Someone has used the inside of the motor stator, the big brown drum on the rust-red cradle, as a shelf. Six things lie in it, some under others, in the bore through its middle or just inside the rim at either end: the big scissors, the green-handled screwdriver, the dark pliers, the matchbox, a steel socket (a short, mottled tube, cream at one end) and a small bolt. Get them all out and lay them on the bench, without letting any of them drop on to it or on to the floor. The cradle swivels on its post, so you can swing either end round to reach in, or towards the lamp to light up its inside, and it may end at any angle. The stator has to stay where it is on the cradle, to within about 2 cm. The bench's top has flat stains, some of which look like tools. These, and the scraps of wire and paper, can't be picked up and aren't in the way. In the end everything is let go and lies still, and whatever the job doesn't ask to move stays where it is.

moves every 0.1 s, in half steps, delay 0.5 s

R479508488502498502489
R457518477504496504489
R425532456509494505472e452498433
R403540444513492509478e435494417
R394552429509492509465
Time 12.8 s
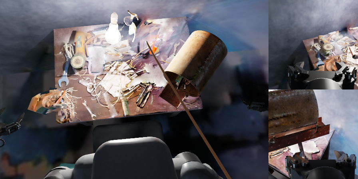C576 R629747313452558567583504556090e618721184 L374744289521559578596501473090e392712151

R394550431509494509476
R392546435511494509465
R395548437511492509476e418490435
R394546449511494509466e429478443
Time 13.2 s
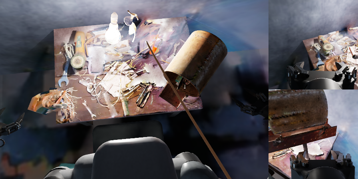C576 R616751306448552568580501560063e611723176 L374744289521559578596501473090e392712151

R389544458507494509477
R382538487505496508489
R381536513
R391522532e492502497
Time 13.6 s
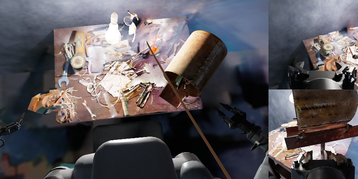C576 R595760294442544569576499565023e595725163 L374744289521559578596501473090e392712151

R405514537e511502505
R429510528
R444502522
R454500521
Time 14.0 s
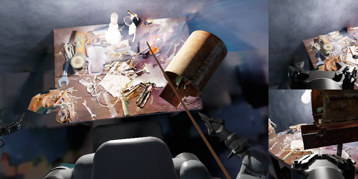C576 R573768291439539569574500567000e586724156 L374744289521559578596501473090e392712151

R454502517e515502508
R450498518e519502510
R450500518
R454502521
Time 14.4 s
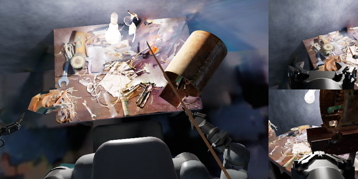C576 R559770298438538569575500567000e585726157 L374744289521559578596501473090e392712151

R454500523
R456500525
R457500527
R472498517
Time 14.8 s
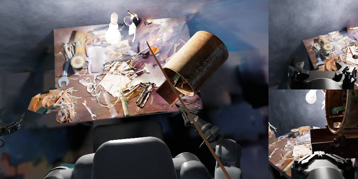C576 R551771302439538569575500566000e587728159 L374744289521559578596501473090e392712151

R487498506
hold
hold
hold
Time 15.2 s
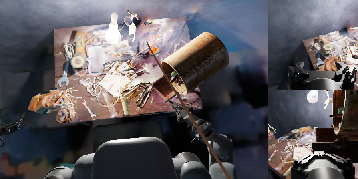C576 R544771307439538569575501566000e589731162 L374744289521559578596501473090e392712151

hold
hold
hold
R518490482
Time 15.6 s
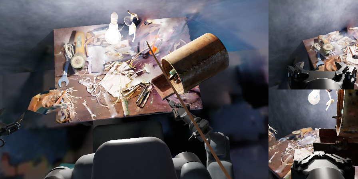C576 R542771307438538569574501567000e590733163 L374744289521559578596501473090e392712151

R534478462
R568464440
R588456426
R616466443496502496514
R629472466493502493509e528442495
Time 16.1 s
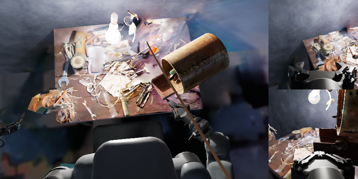C576 R544770305437538568573499568000e588729160 L374744289521559578596501473090e392712151

R638472489493498491515e560458518
R639476499493496491509
R644476506493496491516
R640474507493496493511
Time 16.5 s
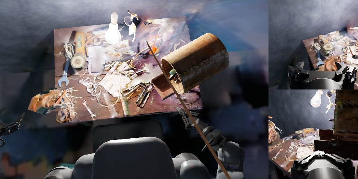C576 R557763294436538567573501569002e587721156 L374744289521559578596501473090e392712151

R640472509493498493516
R640470509493498493511e576440554
R612474508495498494512e566432547
R583484505495496494507
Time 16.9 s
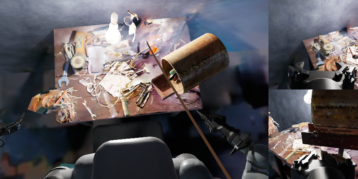C576 R584759292438546563571500570019e597713160 L374744289521559578596501473090e392712151

R539490504
R513490507e509484509
R498492502e502488500
R498494500
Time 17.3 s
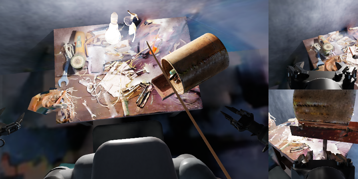C576 R611754292439552560570499571036e609706168 L374744289521559578596501473090e392712151

R498492502
R498492502
R500492502
R500492502
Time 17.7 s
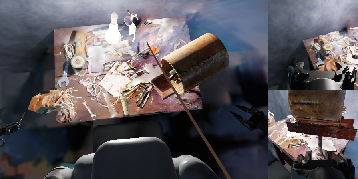C576 R616754292439554558569500573039e614702172 L374744289521559578596501473090e392712151

R500496502
R498496502
R498496502
R498496500
R498496500
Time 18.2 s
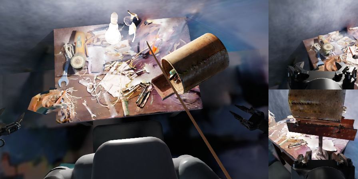C576 R616754293439554558569500573039e614701172 L374744289521559578596501473090e392712151

R498496502 L503498506e496500502
R498496502 L512494519502504502500e487498509
R498496500 L526486539506510501500e472496521
R498496500 L545478561510516501500e458494535
R498496502 L561472576512520501500e445492548
R498496502 L578468588514524500500e436490561
R500496500 L595462596516526500500e432486574
R498496500 L613458598518528498500e427480586
